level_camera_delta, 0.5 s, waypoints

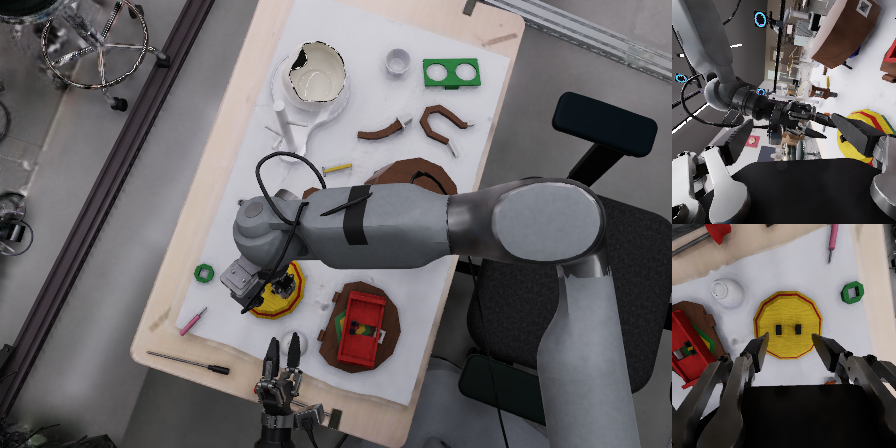R -125 958 18, -13 98 -17, -79 0 61, 62. L -79 848 -71, 8 -1 100, 24 97 -1, 100. Camera 1037, 1 99 13, 100 -1 0

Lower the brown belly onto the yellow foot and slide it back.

R500502500500500500499 L642549626478540552500
